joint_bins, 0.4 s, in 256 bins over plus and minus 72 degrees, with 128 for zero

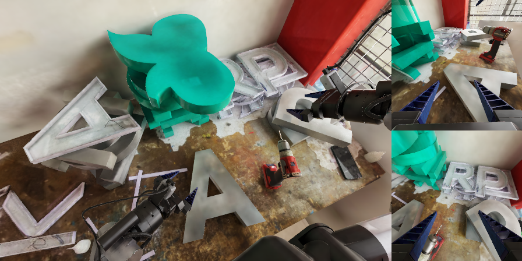R joints 45 -86 -87 -102 -108 76 -93, 362 -498 307, 77 8 -64, 10 -100 0, 103. L joints -38 41 -12 -125 80 64 106, 370 -30 166, 25 -89 -37, -96 -28 0, 89. Camera 225 23 840, 40 -25 -88, -54 -84 0

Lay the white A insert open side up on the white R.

128 128 128 128 128 128 128 255 114 132 132 125 105 136 92 223
